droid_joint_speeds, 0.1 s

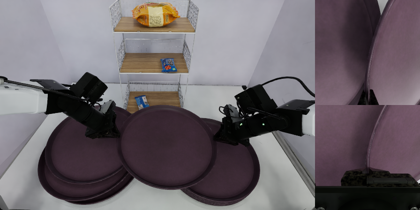R joints 29 77 48 -29 -13 41, 267 -206 128, 32 45 -83, 5 87 49, 5. L joints -35 88 61 -37 19 -41, 263 146 141, 15 -49 -86, -2 -87 50, 5. Camera -84 5 589, 75 0 -66, 1 -100 1

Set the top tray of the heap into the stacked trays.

[-0.54, -0.27, -0.22, -0.17, -0.27, -0.39, 1.00, -0.33, 0.34, 0.29, 0.11, -0.14, -0.25, 1.00]
